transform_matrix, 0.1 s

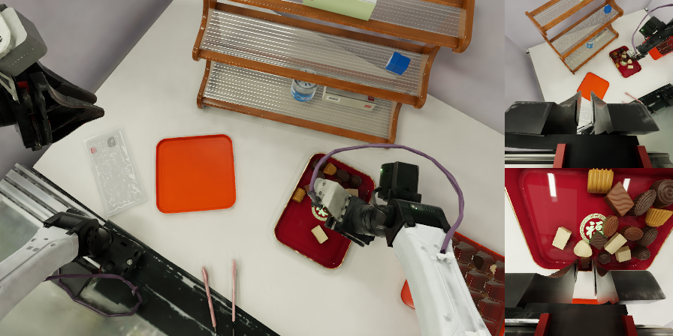R 330 -145 30, -5 37 -93, 99 12 0, 26. L 207 283 372, 80 -36 -48, -40 -92 1, 20. Camera 150 -1 762, 24 14 -96, 53 -85 1
right matrix: -0.107 0.993 -0.048 0.330 0.921 0.117 0.371 -0.145 0.374 -0.004 -0.928 0.030; gripper: 0.026
left matrix: 0.440 -0.402 0.803 0.207 -0.184 -0.916 -0.358 0.283 0.879 0.010 -0.477 0.372; gripper: 0.020

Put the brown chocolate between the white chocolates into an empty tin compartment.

right matrix: -0.104 0.993 -0.047 0.330 0.922 0.114 0.371 -0.145 0.373 -0.005 -0.928 0.030
left matrix: 0.441 -0.403 0.802 0.207 -0.184 -0.915 -0.359 0.283 0.879 0.011 -0.477 0.372
